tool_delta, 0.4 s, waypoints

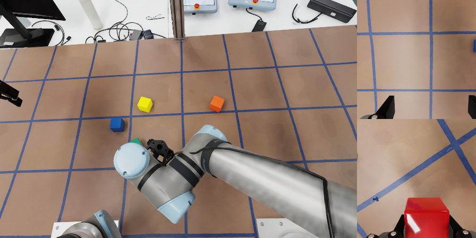R -128 726 99, 0 100 0, 86 0 -51, 49. L -541 478 279, -1 100 0, 100 1 3, 88. Camera 808, -5 91 42, 100 6 0

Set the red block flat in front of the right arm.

R657544495500500476460 L500500500
